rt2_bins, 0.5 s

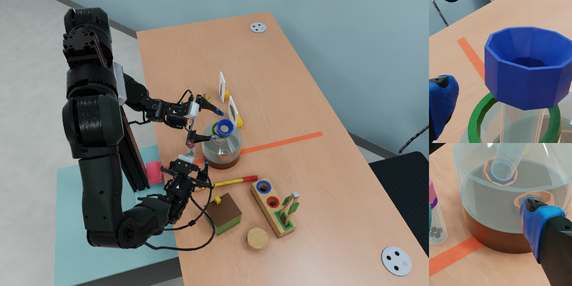R 203 -78 133, 59 79 -18, 80 -60 0, 49. L 289 -4 181, 90 -40 -17, -43 -84 -33, 69. Camera 122 -561 922, 15 55 -82, 96 -27 0

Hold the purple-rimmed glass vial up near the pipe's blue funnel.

0 117 159 100 114 139 110 123 114 140 137 128 128 128 64
